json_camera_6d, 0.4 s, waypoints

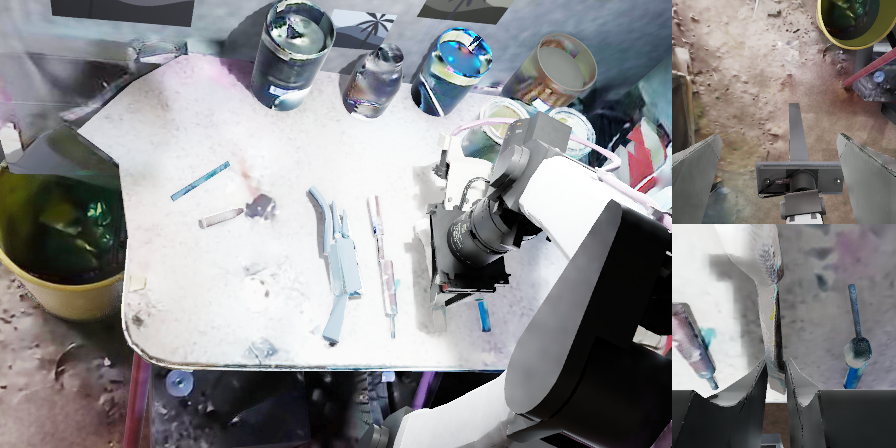R 120 83 794, -28 34 90, 96 6 28, 13. L -398 -102 369, -31 -8 95, 95 1 31, 87. Camera 711, 28 -39 -88
{"right": {"position": [0.120, 0.083, 0.794], "rotation": [-0.037, -0.940, 0.340, 0.958, 0.063, 0.278], "gripper": 0.013}, "left": {"position": [-0.398, -0.102, 0.369], "rotation": [0.030, -0.997, -0.074, 0.950, 0.005, 0.314], "gripper": 0.087}}

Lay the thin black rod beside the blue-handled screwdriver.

{"right": {"position": [0.121, 0.081, 0.793], "rotation": [-0.034, -0.943, 0.330, 0.957, 0.065, 0.284], "gripper": 0.030}, "left": {"position": [-0.398, -0.102, 0.369], "rotation": [0.031, -0.997, -0.075, 0.950, 0.006, 0.313], "gripper": 0.087}}
